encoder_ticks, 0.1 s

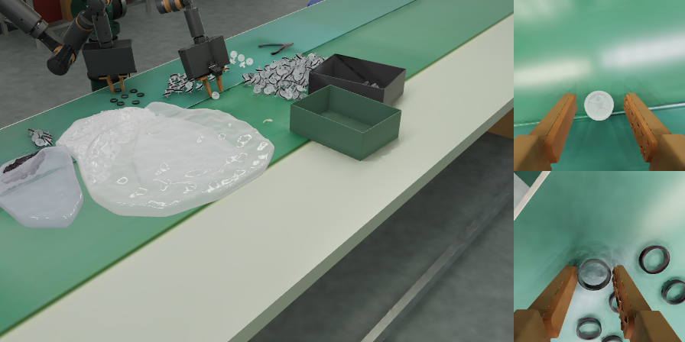R joints 123 -119 72 100 -4 -140 74, 333 -214 19, -6 17 -98, 72 69 7, 24. L joints -138 -135 125 -30 14 83 -45, 574 -39 21, 32 3 -95, -17 -98 -9, 34. Camera 1802 -1306 826, -55 65 -53, 77 64 0
3448,698,2866,3190,2005,460,2895,24,480,507,3473,1709,2210,2989,1530,34

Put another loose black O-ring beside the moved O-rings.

3443,701,2865,3190,2004,465,2893,23,465,506,3470,1747,2202,2962,1524,31
